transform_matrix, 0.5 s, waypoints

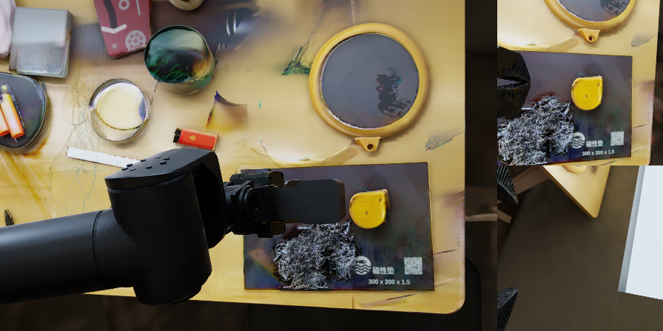R 375 -433 166, 75 32 -58, 39 -92 -1, 95. L 281 84 78, 1 -28 -96, -100 -5 1, 0. Camera 300 -2 863, 4 21 -98, 1 -98 -21
right matrix: 0.536 0.392 0.748 0.375 0.222 -0.920 0.323 -0.433 0.814 -0.007 -0.580 0.166; gripper: 0.095
left matrix: 0.050 -0.999 0.006 0.281 -0.959 -0.050 -0.279 0.084 0.279 0.008 -0.960 0.078; gripper: 0.000

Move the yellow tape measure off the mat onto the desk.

left matrix: 0.116 -0.993 0.030 0.273 -0.959 -0.120 -0.258 0.029 0.260 0.001 -0.966 0.076; gripper: 0.067
